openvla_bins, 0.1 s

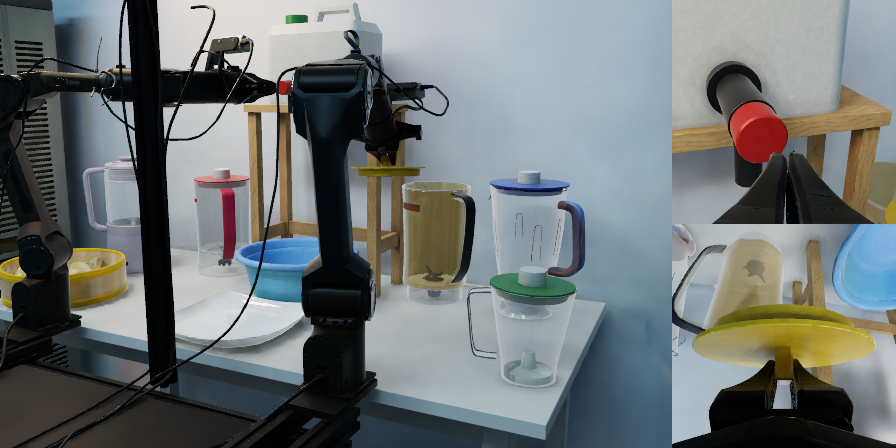R 99 -126 1295, 25 55 80, -95 -2 30, 12. L -130 -262 1318, 74 -13 66, 67 13 -73, 0. Camera 421, -1 -98 -18

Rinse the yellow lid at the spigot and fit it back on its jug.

139 125 133 128 131 127 0 128 128 128 128 128 128 0
